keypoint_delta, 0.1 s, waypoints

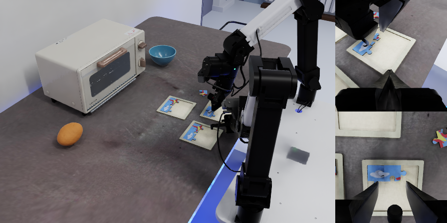R 176 729 995, -18 98 10, 43 -1 90, 45. L 216 743 916, -11 57 81, 99 0 14, 0. Camera 758, 0 61 80, 100 0 0

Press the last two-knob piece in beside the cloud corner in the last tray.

R499499499492499499498499507 L499500499506500502498500502
